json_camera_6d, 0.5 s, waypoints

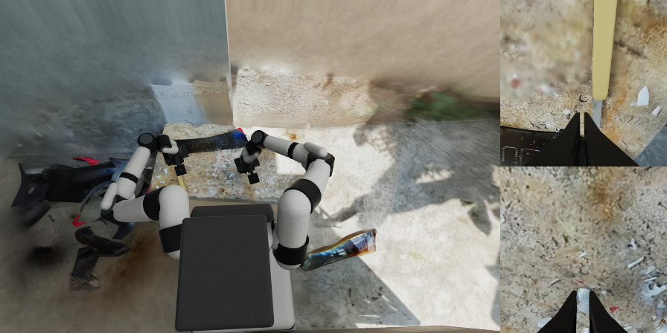R -16 22 1287, -1 47 88, -94 29 -17, 9. L -327 -16 1258, -4 45 89, -93 31 -20, 3. Camera 1201, 1 -46 -89
{"right": {"position": [-0.016, 0.022, 1.287], "rotation": [0.336, 0.833, -0.440, -0.942, 0.290, -0.169], "gripper": 0.009}, "left": {"position": [-0.327, -0.016, 1.258], "rotation": [0.367, 0.835, -0.410, -0.929, 0.309, -0.202], "gripper": 0.003}}

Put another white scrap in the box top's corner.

{"right": {"position": [0.185, 0.078, 1.292], "rotation": [-0.028, 0.890, -0.455, -1.000, -0.030, 0.004], "gripper": 0.004}, "left": {"position": [-0.327, -0.016, 1.258], "rotation": [0.367, 0.835, -0.409, -0.929, 0.309, -0.202], "gripper": 0.004}}
